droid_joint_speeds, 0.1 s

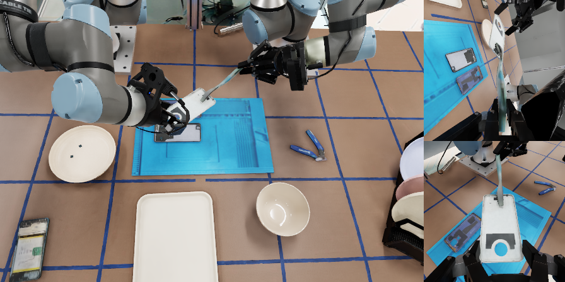R joints 97 -75 94 -86 -59 -131, 451 -52 212, -41 49 -77, 77 64 0, 69. L joints -67 -76 -131 -112 40 69, 303 133 235, -14 -89 -43, -28 -38 88, 15. Camera 853 -12 814, -48 7 -88, 4 100 7

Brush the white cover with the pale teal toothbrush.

[0.00, 0.00, 0.00, 0.00, 0.00, 0.00, 0.68, -0.02, 0.07, -0.03, -0.03, -0.02, -0.02, 1.00]
